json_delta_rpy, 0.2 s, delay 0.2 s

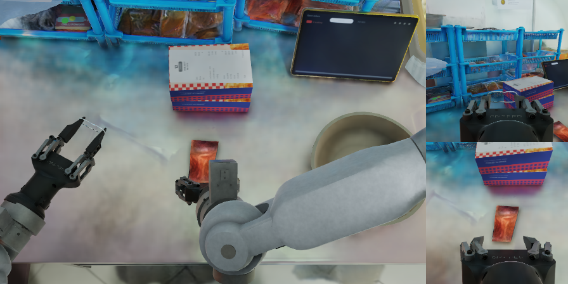R 376 4 74, 52 13 -85, 6 -99 -12, 76. L 446 212 175, 87 -47 -17, -47 -88 0, 46. Camera 157 -1 872, 35 -2 -94, -1 -100 2

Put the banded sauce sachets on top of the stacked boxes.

{"right": {"position": {"x": 18.0, "y": 1.9, "z": -12.0}, "rotation": {"roll": -1.8, "pitch": 1.9, "yaw": -3.0}, "grip": 0.75}, "left": {"grip": 0.46}}
